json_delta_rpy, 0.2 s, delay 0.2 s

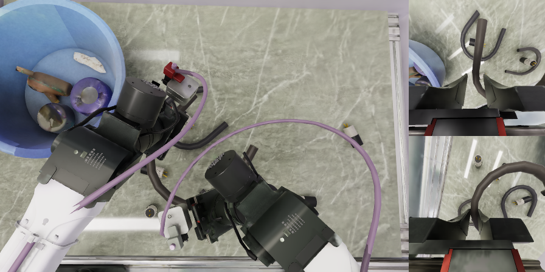R 219 0 159, -20 53 -83, 94 34 -1, 20. L 369 111 163, 36 -23 -90, -55 -84 -1, 43. Camera 307 29 701, 10 -3 -99, 2 -100 3

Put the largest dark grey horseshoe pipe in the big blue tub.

{"right": {"grip": 0.00}, "left": {"position": {"x": -0.7, "y": -0.3, "z": -0.2}, "grip": 0.49}}
